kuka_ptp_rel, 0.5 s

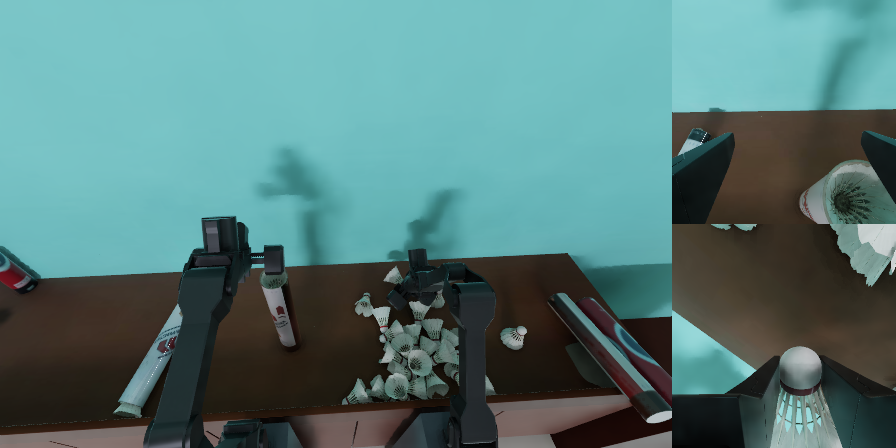R joints 0 132 69 4 -3 136, 484 -223 68, 51 5 -86, -61 72 -32, 25. L joints 1 69 74 -44 -1 1, 351 237 443, 77 3 -64, 1 -100 -2, 86. Camera -89 48 983, 70 -3 -71, -5 -100 -1

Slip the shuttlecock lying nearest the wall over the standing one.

R: PTP_REL {A1 -0.70, A2 -4.50, A3 -7.05, A4 8.98, A5 3.23, A6 -19.34}
R: GRIP(23.3)
